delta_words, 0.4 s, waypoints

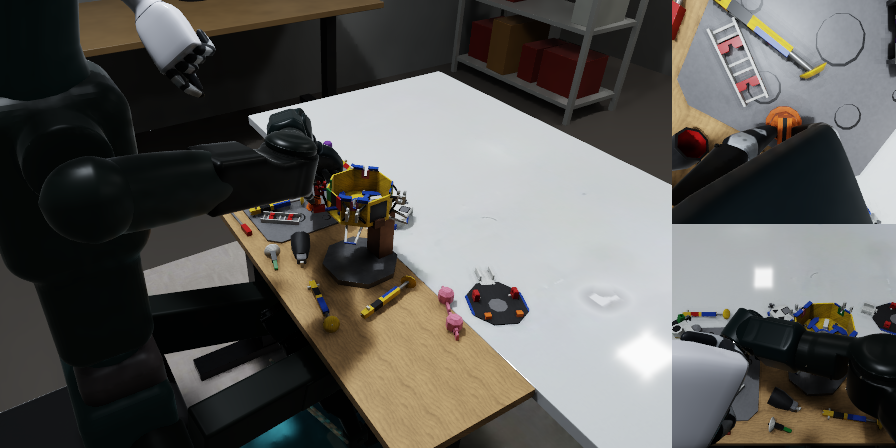R -53 694 1059, -10 99 8, 49 -2 87, 12, tips -31 65 213, -23 95 206, -28 67 143, -46 80 131, -69 90 130. L -238 374 914, 37 92 11, 30 -1 -95, 21, tips 8 74 218, 2 115 213, 16 74 153, 34 84 140, 58 94 142. Camera 747, 0 58 81, 100 1 0

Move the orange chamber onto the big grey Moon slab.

R left 2 down 6 near 2 tipaway 0 close 12t500500500i500500500 L right 0 tipaway 0 open 6t500500500i500499500
